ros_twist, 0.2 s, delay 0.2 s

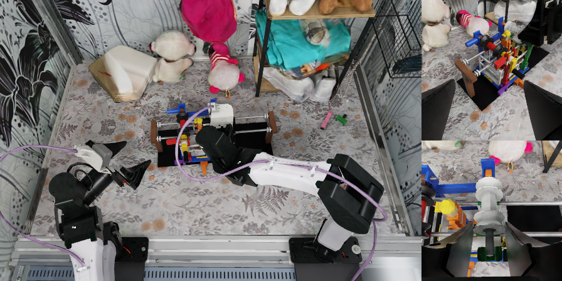R 330 0 169, 95 10 -31, 10 -100 -1, 40. L 212 221 234, 79 -62 2, -62 -79 -1, 89. Camera -157 -10 963, 49 3 -87, 1 -100 -3

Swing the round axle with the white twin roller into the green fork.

right_twist: {linear: {x: -0.002, y: 0.000, z: 0.001}, angular: {x: 0.00, y: 0.00, z: 0.00}}
right_gripper: {position: 0.037}
left_twist: {linear: {x: 0.000, y: 0.000, z: 0.000}, angular: {x: 0.00, y: 0.00, z: 0.00}}
left_gripper: {position: 0.090}
